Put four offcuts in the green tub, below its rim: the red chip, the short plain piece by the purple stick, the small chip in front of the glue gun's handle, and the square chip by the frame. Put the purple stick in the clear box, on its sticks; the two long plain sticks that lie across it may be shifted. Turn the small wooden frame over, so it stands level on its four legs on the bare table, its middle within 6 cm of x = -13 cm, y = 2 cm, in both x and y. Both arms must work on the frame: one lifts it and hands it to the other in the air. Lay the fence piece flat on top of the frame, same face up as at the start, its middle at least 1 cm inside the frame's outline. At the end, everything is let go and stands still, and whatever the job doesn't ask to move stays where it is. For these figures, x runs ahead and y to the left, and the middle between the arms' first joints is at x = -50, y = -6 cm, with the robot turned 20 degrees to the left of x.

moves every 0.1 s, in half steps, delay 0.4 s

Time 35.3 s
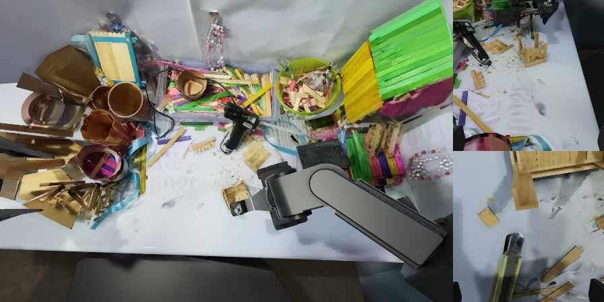C574 R532637262510599507472496596080e587557226 L427597263594535499499500400086e334559211

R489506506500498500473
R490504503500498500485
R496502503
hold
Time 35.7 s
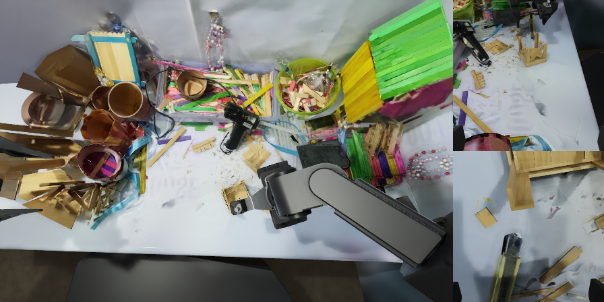C574 R532637262510599507472496596074e587557226 L427597263594535499499500400086e334559211

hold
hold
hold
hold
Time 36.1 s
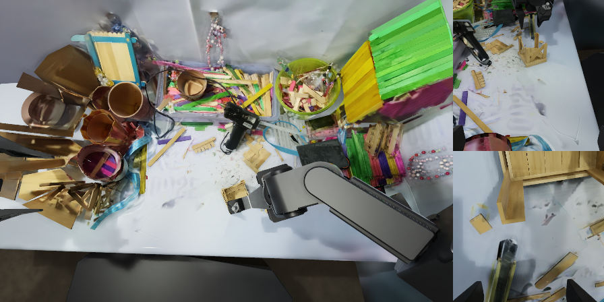C574 R531638263510599507471496596052e586557227 L427597263594535499499500400086e334559211

hold
R490484500496498503530
R480468501495494505530
R457448509497490507517
R444430515497490509500
R433444510496486511500
R436464508496482511500
